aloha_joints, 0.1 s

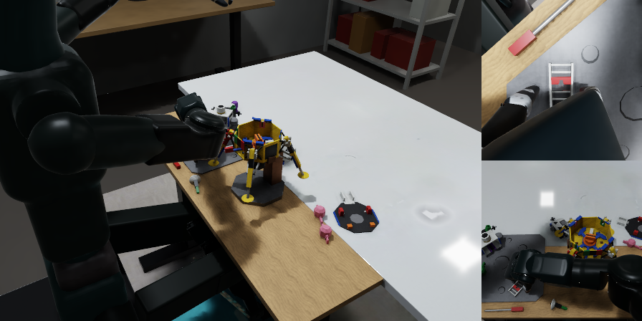R joints -73 8 78 35 -38 5 47, 400 176 14, -10 9 -99, 63 78 1, 54, tips -26 42 215, -20 110 209, -28 67 143, -46 80 131, -69 90 130. L joints -92 57 -43 8 -12 0 -50, 481 112 482, 4 -64 -76, 84 -39 38, 1, tips 10 84 215, 3 108 212, 16 74 153, 34 84 140, 58 94 142. Camera -34 -789 747, 42 69 -58, 85 -52 -1
[-1.611, 0.990, -0.746, 0.141, -0.204, 0.001, -0.877, 0.02, 0.010, 0.084, 0.215, 0.003, 0.108, 0.212, 0.016, 0.074, 0.153, 0.034, 0.084, 0.140, 0.058, 0.094, 0.142, -1.274, 0.141, 1.370, 0.607, -0.668, 0.081, 0.816, 0.56, -0.026, 0.042, 0.215, -0.020, 0.110, 0.209, -0.028, 0.067, 0.143, -0.046, 0.080, 0.131, -0.069, 0.090, 0.130]

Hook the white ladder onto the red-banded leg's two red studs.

[-1.611, 0.990, -0.746, 0.141, -0.204, 0.001, -0.877, 0.00, 0.010, 0.083, 0.215, 0.003, 0.108, 0.212, 0.016, 0.074, 0.153, 0.034, 0.084, 0.140, 0.058, 0.094, 0.142, -1.274, 0.141, 1.370, 0.608, -0.668, 0.080, 0.816, 0.59, -0.026, 0.042, 0.215, -0.020, 0.109, 0.209, -0.028, 0.067, 0.143, -0.046, 0.080, 0.131, -0.069, 0.090, 0.130]
